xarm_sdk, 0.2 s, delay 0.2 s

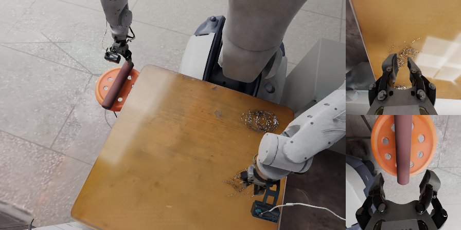R 131 -544 -130, 39 0 -92, -1 -100 0, 97. L 551 162 69, 24 3 -97, 11 -99 0, 24. Camera 698 -52 816, -37 -13 -92, -34 94 0
right.set_servo_cartesian([131.4, -544.1, -129.6, 180.0, -23.0, -0.5])
right.set_gripper_position(655)
left.set_servo_cartesian([550.9, 162.5, 69.5, 180.0, -13.8, 6.3])
left.set_gripper_position(159)

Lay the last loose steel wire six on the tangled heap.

right.set_servo_cartesian([131.4, -543.9, -129.7, 179.9, -22.9, -0.4])
right.set_gripper_position(657)
left.set_servo_cartesian([516.8, 188.0, 139.2, 179.9, -20.2, 1.4])
left.set_gripper_position(162)
